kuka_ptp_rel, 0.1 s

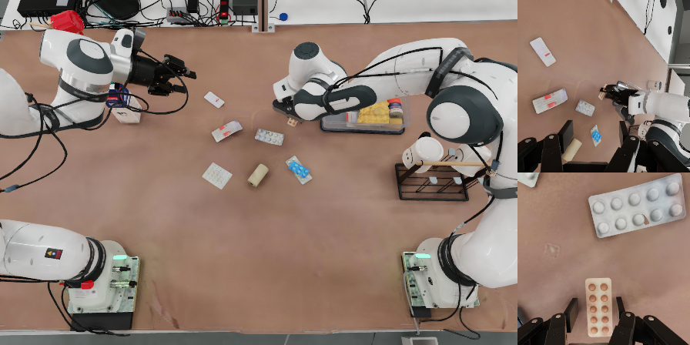R joints 21 46 19 -95 -21 138 -101, 533 -108 10, 0 0 -100, 47 88 0, 51. L joints -10 -8 -11 -140 -74 139 21, 485 236 289, 20 -74 -64, 18 -61 77, 62. Camera -85 18 1038, 36 1 -93, 0 -100 -2

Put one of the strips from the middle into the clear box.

R: PTP_REL {A1 -0.14, A2 -0.32, A3 0.15, A4 0.19, A5 0.16, A6 -0.50, A7 -0.20}
L: GRIP(62.1)
